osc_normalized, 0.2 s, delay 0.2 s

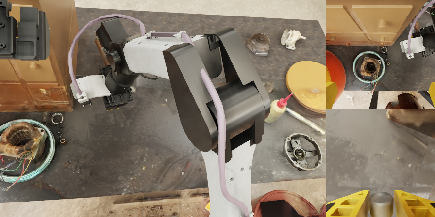R 382 20 56, 12 30 -95, 93 31 21, 24. L 278 159 380, 47 1 -88, 2 -100 0, 94. Camera 1 -4 702, 47 -16 -87, -8 -99 14

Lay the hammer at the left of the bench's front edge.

[0.003, 0.000, 0.015, 0.000, -0.006, -0.001, 1.00, 0.000, 0.000, 0.000, 0.000, 0.000, 0.000, -1.00]
